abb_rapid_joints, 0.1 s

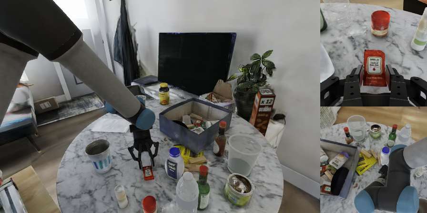R joints -185 -53 110 -112 -132 136, 447 -69 51, -48 -63 -62, -80 60 0, 33. Camera 150 -422 551, 67 59 -46, 64 -77 -5
MoveAbsJ [-184.9,-52.7,109.6,-112.4,-131.8,135.7], vmax, fine, tool0;
g_MoveTo 33.2;

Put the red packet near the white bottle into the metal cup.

MoveAbsJ [-184.9,-53.0,109.7,-112.5,-131.6,135.6], vmax, fine, tool0;
g_MoveTo 32.8;
